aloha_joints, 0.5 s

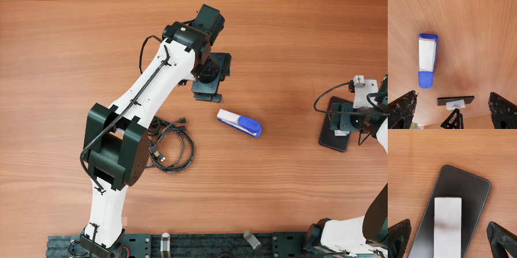R joints -24 93 50 -23 -9 -20, 331 -369 58, 44 -2 -90, -4 -100 0, 75. L joints -29 126 112 -64 22 -104, 389 -36 126, 0 -43 -90, 96 -27 12, 69. Camera 20 24 888, 32 2 -95, -1 -100 -2
[-0.509, 2.192, 1.961, -1.116, 0.392, -1.817, 0.80, -0.411, 1.621, 0.876, -0.408, -0.157, -0.350, 0.87]

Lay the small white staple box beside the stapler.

[-0.509, 2.192, 1.961, -1.116, 0.392, -1.817, 0.81, -0.397, 1.698, 0.858, -0.361, -0.139, -0.345, 0.68]
